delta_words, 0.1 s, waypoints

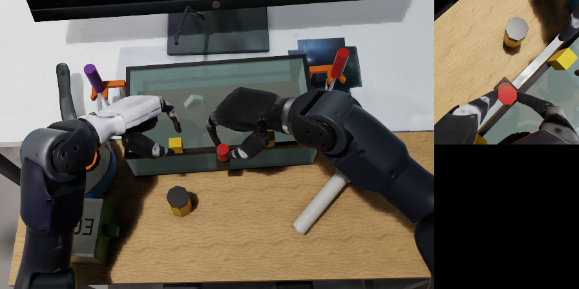R -14 736 315, -28 94 -20, -74 -8 67, 19, tips 15 97 170, 16 134 185, 0 93 117, -19 97 120, -36 103 117. L -99 722 329, 61 77 -18, 28 1 96, 34, tips -3 92 164, -3 145 176, 10 97 112, 24 100 112, 41 104 109. Camera 874, -3 91 40, 100 4 0

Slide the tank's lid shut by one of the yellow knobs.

R left 1 down 12 tipnear 1 tipright 1 close 19t500500500i500500500m500500500 L right 0 tipaway 0 open 6t500500500i500499500
